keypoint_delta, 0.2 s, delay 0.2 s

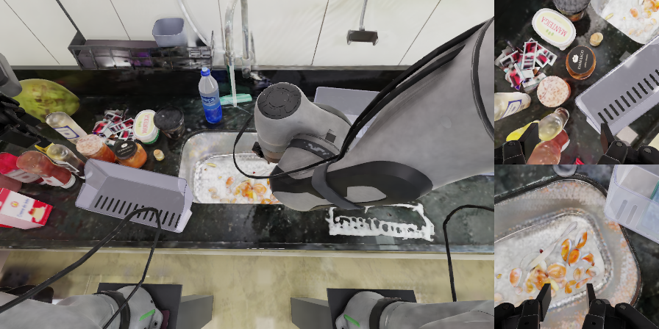R 83 609 334, 11 97 21, 92 -2 -38, 44. L -494 437 324, 10 98 17, 63 7 -78, 72. Camera 863, -1 88 47, 100 1 0

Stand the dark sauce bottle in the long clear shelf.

R542443481474500487491503510 L469533528467501465509508481
